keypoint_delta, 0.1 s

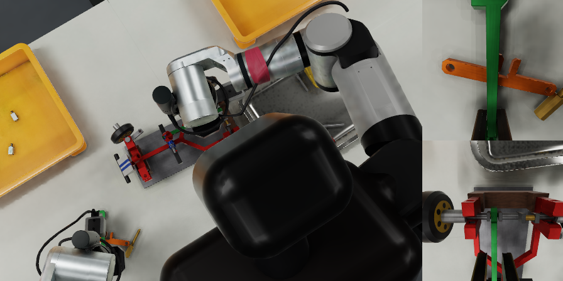R -23 1169 271, 6 100 3, 45 0 -89, 16. L -252 1272 -59, 0 100 -1, 99 0 10, 9. Camera 1285, 0 98 18, 100 0 0

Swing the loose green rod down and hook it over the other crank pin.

R500500500502500496498500504 L501488501491500499509500500
